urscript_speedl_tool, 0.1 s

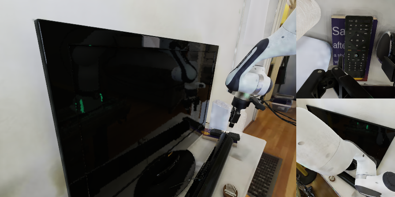R 496 399 766, -13 99 9, -44 3 -90, 66. Camera 524, 0 31 95, 100 -1 0

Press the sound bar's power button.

speedl(in_tool([-0.084, 0.226, 0.010, -0.01, 0.05, 0.12]), a=5)
rq_move(96)
